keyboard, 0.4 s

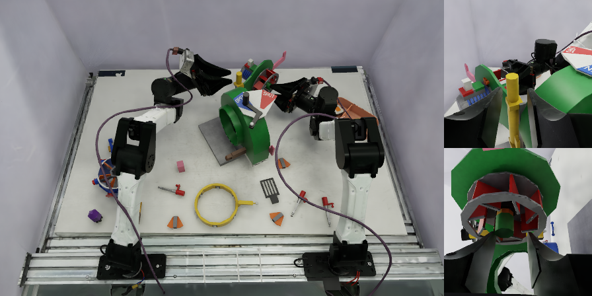R 157 818 705, -75 -1 66, -9 99 -9, 39. L -2 707 672, 94 -33 10, 11 1 -99, 31. Camera 971, -2 86 51, 100 2 0

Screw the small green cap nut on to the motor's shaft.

R> d1 i32 l29
